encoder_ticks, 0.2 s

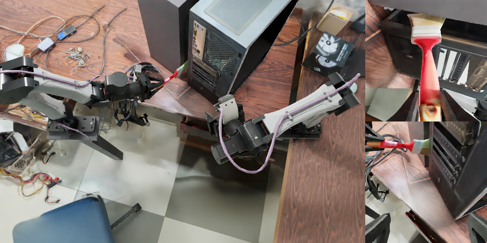R joints 115 100 82 -69 60 86, -5 -117 223, 77 39 -51, 45 -89 0, 74. L joints -75 83 27 37 -9 -103, 128 90 158, 39 -87 -31, 28 -21 94, 19. Camera -287 -6 979, 30 1 -95, 1 -100 -1
3354,3182,2980,1268,2727,3022,74,1189,2991,2360,2474,1941,881,19

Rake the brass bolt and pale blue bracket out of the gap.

3354,3182,2980,1268,2727,3022,75,1237,3070,2428,2468,2019,904,0
